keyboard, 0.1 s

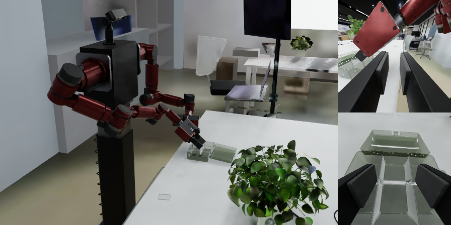R 167 802 1717, 72 63 -27, -31 -6 -95, 56. L 83 770 1860, -16 0 -99, -99 -2 16, 16. Camera 866, 0 34 94, 100 0 0

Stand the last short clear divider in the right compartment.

R> x1 L> x1
